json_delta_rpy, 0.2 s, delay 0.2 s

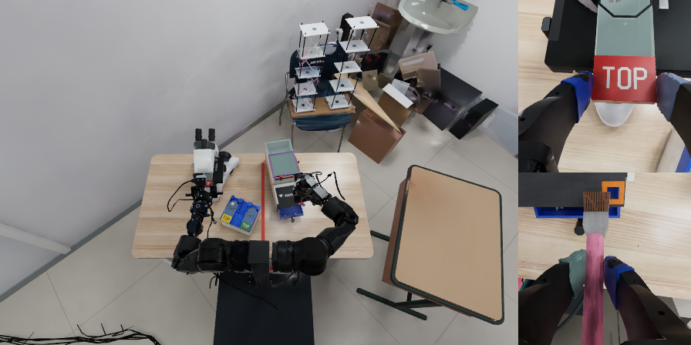R 305 -172 191, -1 0 -100, 18 -98 0, 13. L 381 268 208, 83 4 -55, 5 -100 0, 46. Camera -167 -11 1354, 47 2 -88, 1 -100 -2

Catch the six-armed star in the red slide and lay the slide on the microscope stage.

{"right": {"grip": 0.00}, "left": {"position": {"x": 0.1, "y": -0.3, "z": 0.3}, "rotation": {"roll": 0.3, "pitch": 0.1, "yaw": 0.2}, "grip": 0.64}}
